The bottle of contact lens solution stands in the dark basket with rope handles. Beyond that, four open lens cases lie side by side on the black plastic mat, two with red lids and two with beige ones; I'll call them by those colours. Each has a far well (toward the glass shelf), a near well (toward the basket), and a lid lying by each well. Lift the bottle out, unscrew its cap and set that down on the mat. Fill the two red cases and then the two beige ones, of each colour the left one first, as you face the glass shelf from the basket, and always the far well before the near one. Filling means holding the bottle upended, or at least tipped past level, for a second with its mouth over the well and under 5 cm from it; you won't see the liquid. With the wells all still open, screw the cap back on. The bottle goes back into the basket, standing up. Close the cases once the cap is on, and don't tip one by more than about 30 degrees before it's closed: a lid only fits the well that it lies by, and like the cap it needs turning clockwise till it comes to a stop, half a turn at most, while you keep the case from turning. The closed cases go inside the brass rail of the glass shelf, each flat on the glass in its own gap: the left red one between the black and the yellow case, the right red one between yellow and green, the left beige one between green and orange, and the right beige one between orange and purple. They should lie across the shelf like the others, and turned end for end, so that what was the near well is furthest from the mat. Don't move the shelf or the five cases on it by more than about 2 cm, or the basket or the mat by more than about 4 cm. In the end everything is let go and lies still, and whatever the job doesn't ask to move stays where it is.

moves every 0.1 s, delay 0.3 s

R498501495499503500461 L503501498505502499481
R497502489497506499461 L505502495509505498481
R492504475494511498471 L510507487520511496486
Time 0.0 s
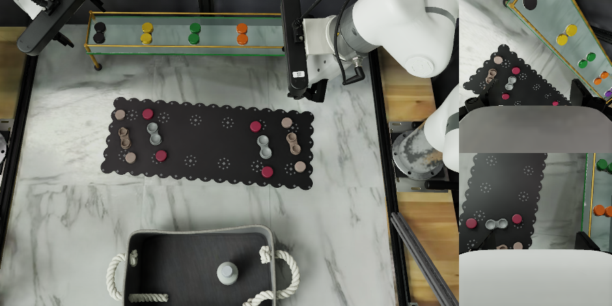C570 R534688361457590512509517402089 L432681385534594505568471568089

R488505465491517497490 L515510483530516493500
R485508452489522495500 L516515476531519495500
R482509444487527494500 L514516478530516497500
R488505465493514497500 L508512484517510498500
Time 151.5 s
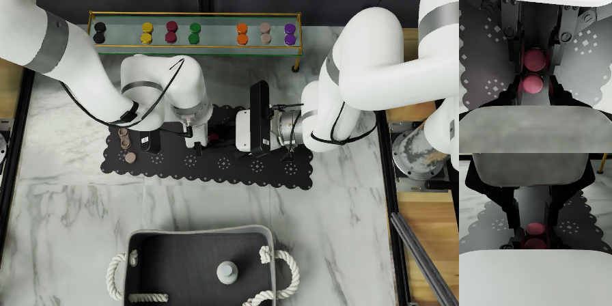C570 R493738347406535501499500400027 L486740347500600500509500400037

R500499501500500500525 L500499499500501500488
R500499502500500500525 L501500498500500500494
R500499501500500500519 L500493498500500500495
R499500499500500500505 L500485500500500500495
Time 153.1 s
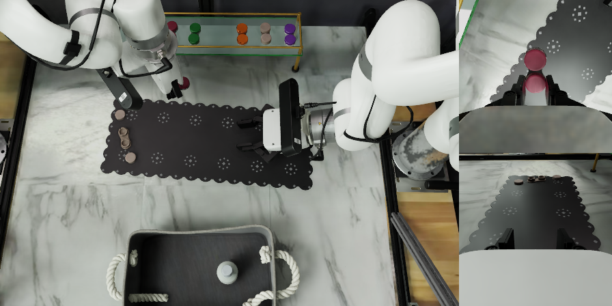C570 R509734346406535501499500400051 L468709368500600500558500419028

L460501549500469501500
L460504548500469500500
L465506542500472500500
L470506536500476500500
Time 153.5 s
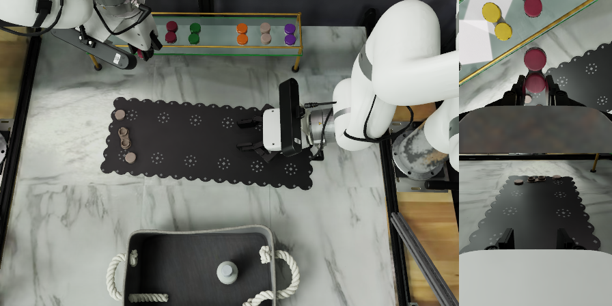C570 R509734346406535501499500400051 L452704388500600501589500454028

L480516524500485500500
L488526514499492500500
L492531505499496501500
L496529501
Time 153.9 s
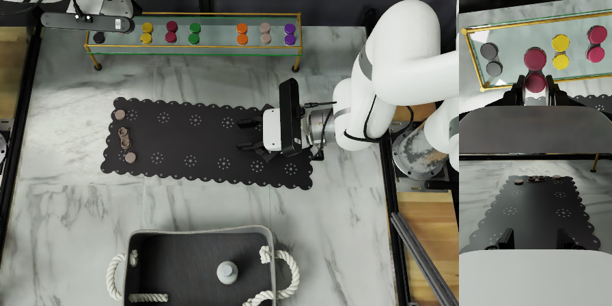C570 R509734346406535501499500400051 L440707405501600501600499490028

L498522498
L498515498
L499506500
L499502500
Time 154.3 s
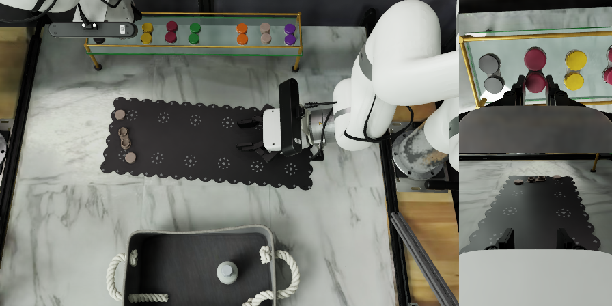C570 R509734346406535501499500400051 L437718408501600501600499495028

hold
hold
L500500500500500500514
L500500500500500500513
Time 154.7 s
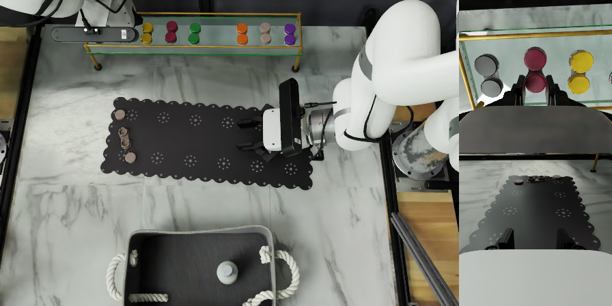C570 R509734346406535501499500400051 L437720408501600501600499495028

L499493500500500501510
L500485500
L502476496
L502473490
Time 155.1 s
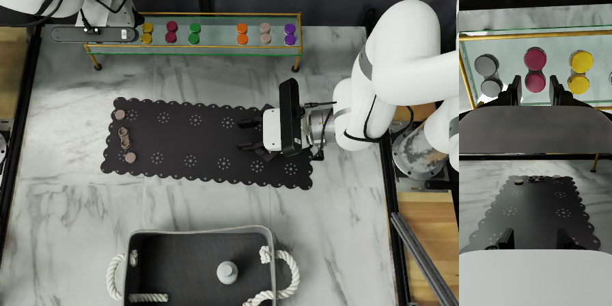C570 R509734346406535501499500400051 L437720407500600500600500495039

L502482474
L502494459
L500507446499499500500
L501513440499497500500
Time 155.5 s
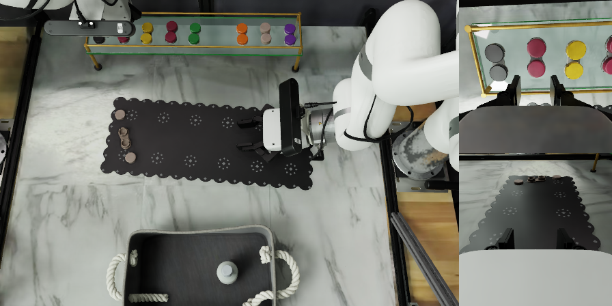C570 R509734346406535501499500400051 L437711404500600501600500496040

L500528445500491500500
L500540452500486500500
L497546461499485502500
L497544470499486502500
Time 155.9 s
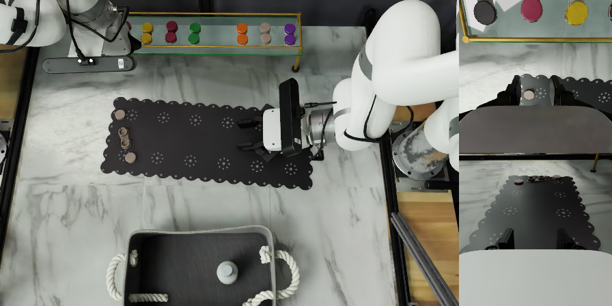C570 R509734346406535501499500400051 L439714382501600501600499503040

L497531480499491501500
L496520487500495501500
L499508494
L498503498
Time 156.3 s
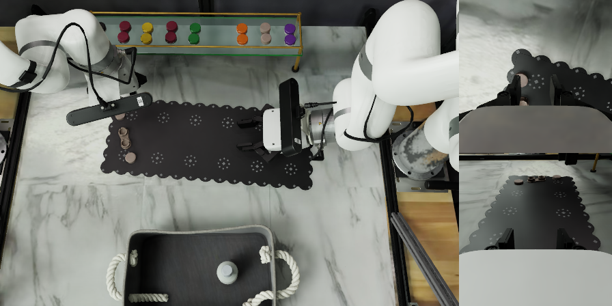C570 R509734346406535501499500400051 L439731368501600500597499525040

hold
hold
L500501492
L500502485
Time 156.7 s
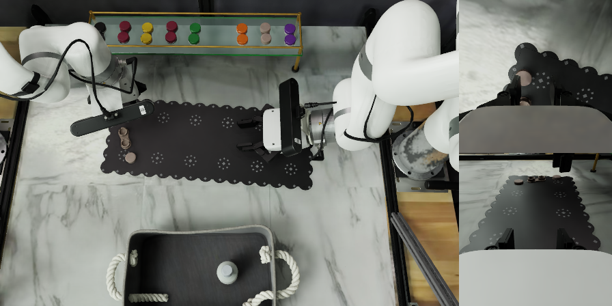C570 R509734346406535501499500400051 L439734366501600501596499528040

L499504470
L499505458
L498508465
L499510477
L499513488
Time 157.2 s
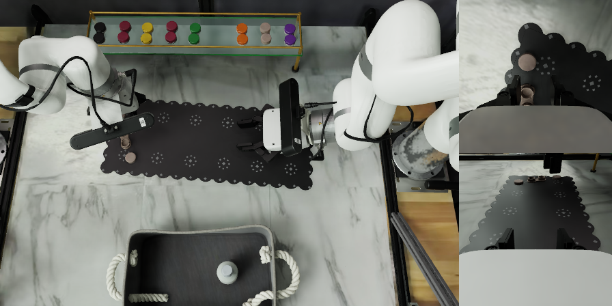C570 R509734346406535501499500400051 L439735356501600501596499529040

L499514496
L498508500499500501474
L498503500499500501474
L500500500500500500481
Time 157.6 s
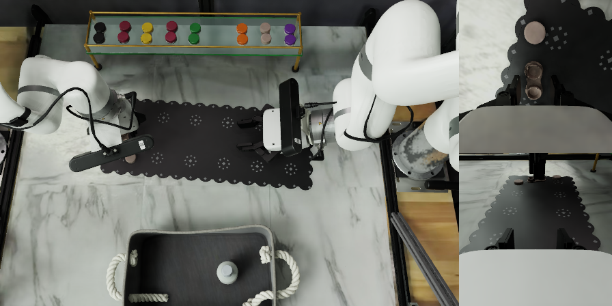C570 R509734346406535501499500400051 L439739348501600501596499528040

L500500500500500500493
L500493500500500500493
L500485500500500500494
L508482500500506499504
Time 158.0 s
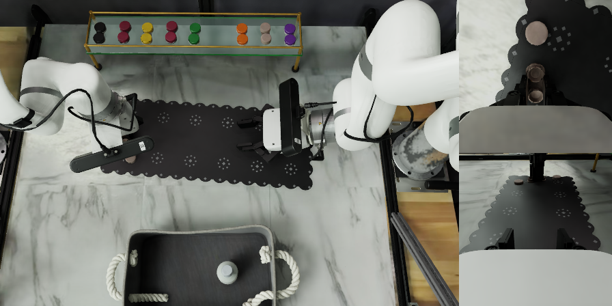C570 R509734346406535501499500400051 L439741348500600500596500528021

L514484499500512499490
L526491499500523499490
L536497499500533499504
L546500499501542500500
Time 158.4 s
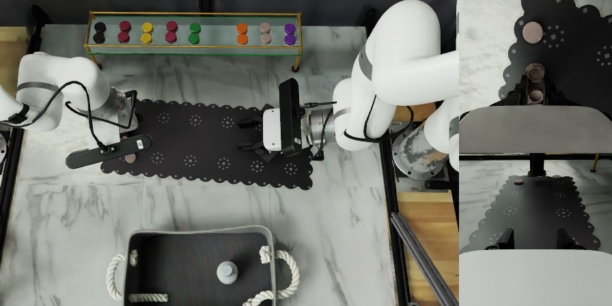C570 R509734346406535501499500400051 L440736348500600500598500521021

L553500498501549500500
L557499498500550499500
L558499499500551499500
L557499499500550500500
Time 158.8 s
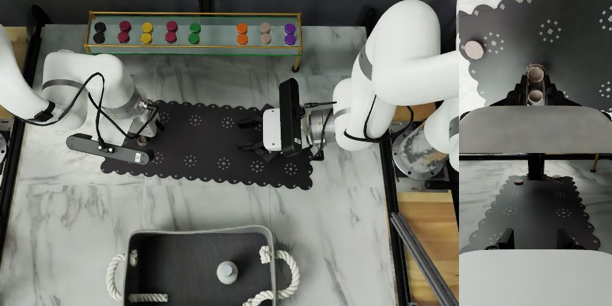C570 R509734346406535501499500400051 L455734348500600500593500464021

L556499498500548500500
L548498499500538499500
L538499499500530499500
L524506499500519499500
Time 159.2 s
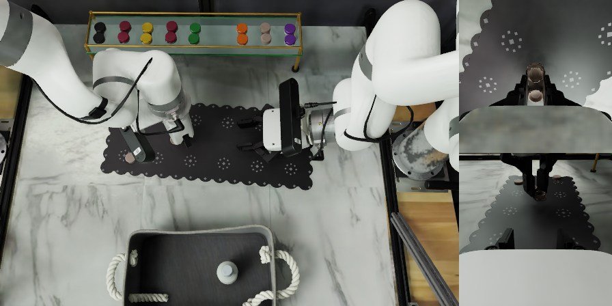C570 R509734346406535501499500400051 L477735347499600500539500408021

L514513500500508499500
L505516500500504500500
L502514499
L500508499
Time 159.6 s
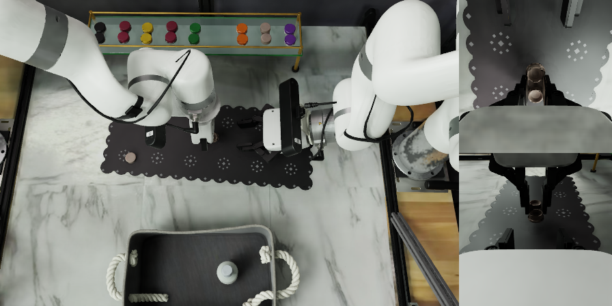C570 R509734346406535501499500400051 L491736347501600500501500400021

L500503499
hold
hold
L500499500500500500520
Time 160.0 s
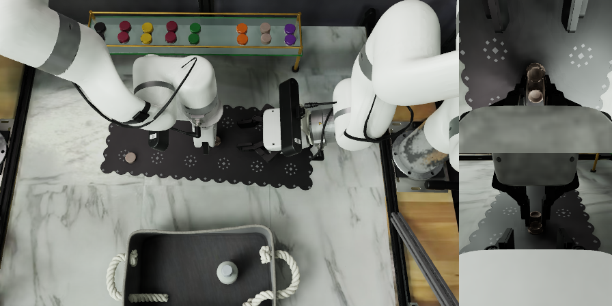C570 R509734346406535501499500400051 L491741347500600500499500400021

L500499500500500500520
L500493500500500500516
L500486500
L493483497500496500500
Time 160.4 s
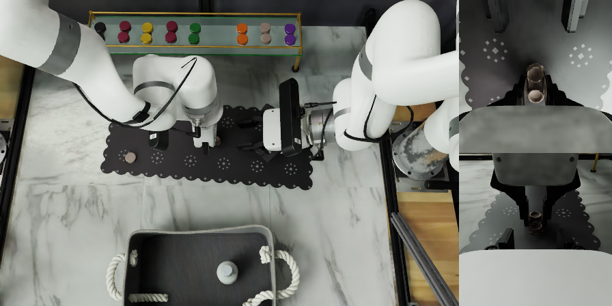C570 R509734346406535501499500400051 L491741347500600500499500400024

L485485494500492500500
L469493488500486500500
L457499485500480500500
R495502500500500500495 L443503481500477501500
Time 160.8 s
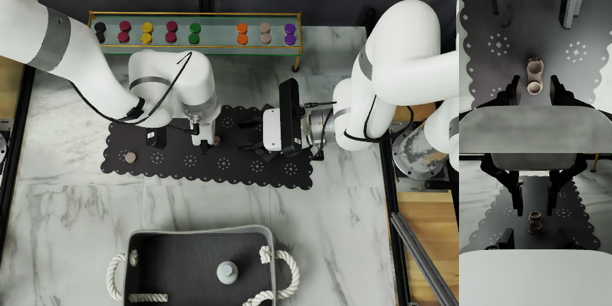C570 R509734346406535501499500400051 L490735346500600500503500400040

R489503500500500500495 L438502479500475501500
R482504500 L436502478499475501500
R478505499 L438502479499475501500
R476506499 L445502482500479501500
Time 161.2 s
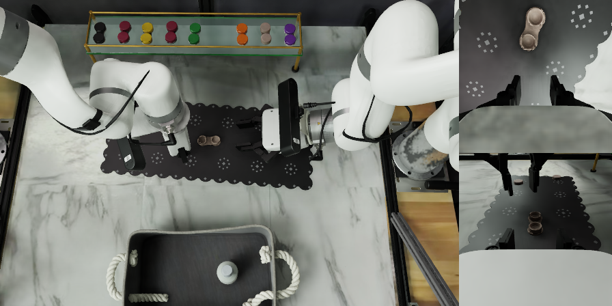C570 R508735346406535501499500400049 L472734339501600500536500407040

R475506500 L453502484500482501500
R480504500 L468502489500488501500
R484503500 L480501494500494500500
R492502500 L491500497
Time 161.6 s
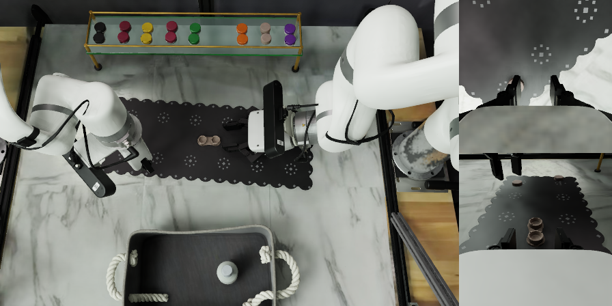C570 R501737346406535501499500400047 L452734331501600500564499423040

R497500500 L496500499
hold
hold
hold
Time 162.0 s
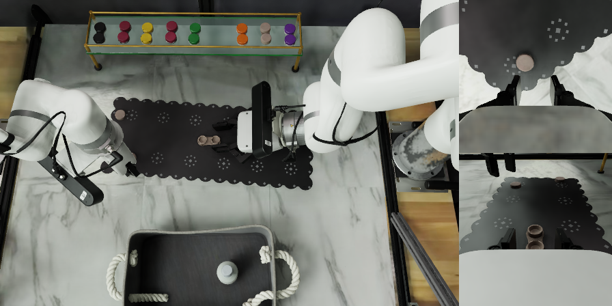C570 R494738347406535501499500400047 L442735328501600500573499432040

L499503506
L499505511
L499510513
L499513512
L498514507
L499513502
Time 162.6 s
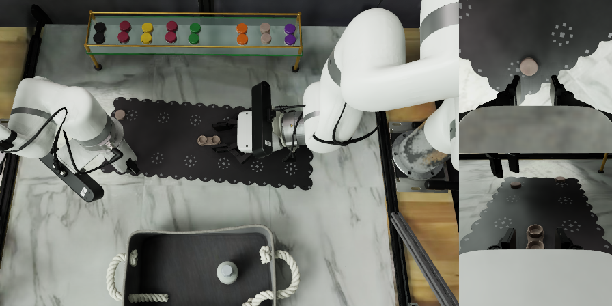C570 R494738346406535501499500400047 L442736331501600500573499432040

L499508500500499501481
L499502500500500501481
L500500500500500500487
L500500500500500500495
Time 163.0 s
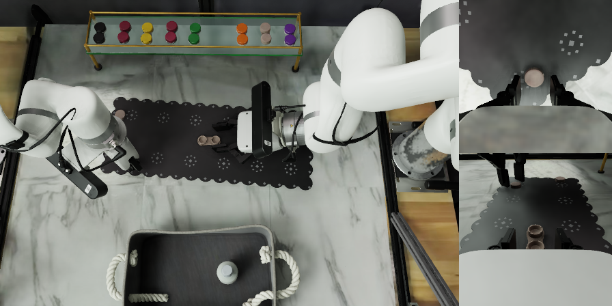C570 R494738346406535501499500400047 L442741333501600500573499432038

L500492501500500500495
L501484501500500500495
L515484504500500499505
L527488507
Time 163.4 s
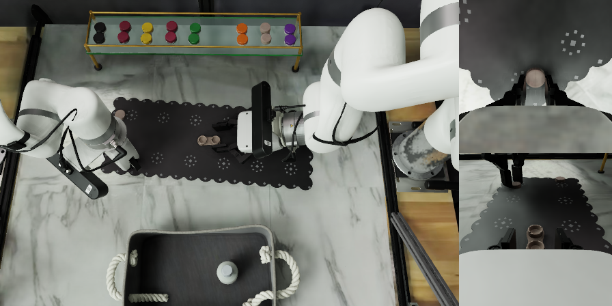C570 R494738346406535501499500400047 L442741333500600500573500432027

L545493511
L559497515500499500500
L567498517
L570498518500499499500
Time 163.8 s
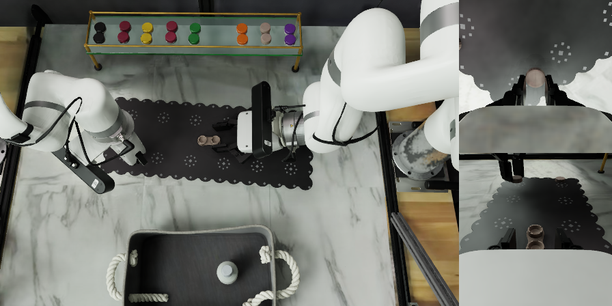C570 R494738346406535501499500400047 L449736335500600500573500432027

L561498516
L552498513
L532503508
L517508504500499499500
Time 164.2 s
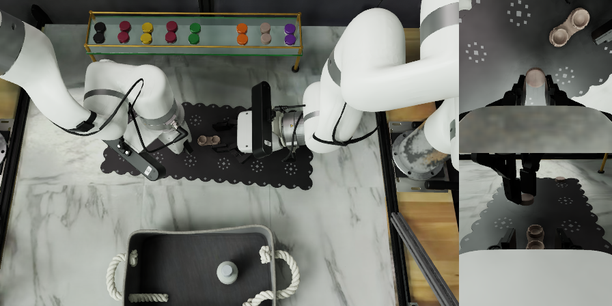C570 R494738346406535501499500400047 L474735342499600500574500433027

L505507502
L501502501
hold
hold
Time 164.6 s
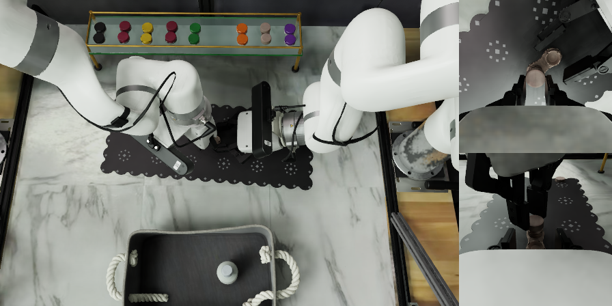C570 R494738346406535501499500400047 L485737344500600500574500433027

L500502501
L500504501
L500505501
L500504500
R500500500500500500468 L500503500
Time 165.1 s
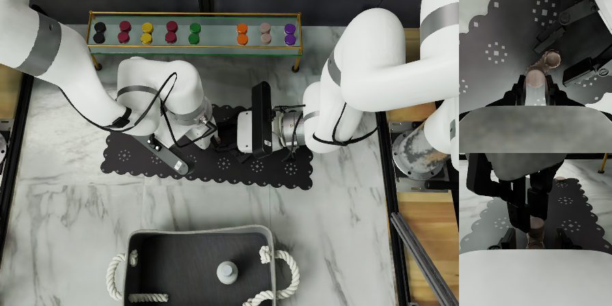C570 R494738346406535501499500400047 L486738345500600500575499433027

R500500500500500500468 L500502500
R500500500500500500477 L500503500
R500500500500500500494 L500503500
R500500500500500500495 L499502501500508500500
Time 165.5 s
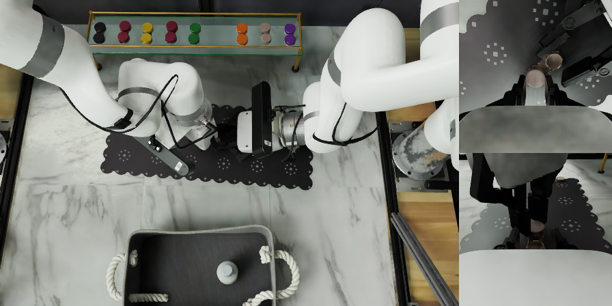C570 R494738346406535501499500400029 L486739345500600500575500433026

R500500500500500500495 L498502501501517500500
R500500500500500500495 L498503502501524500500
R500500500500500500504 L498503503500529500500
L498502503500533500500
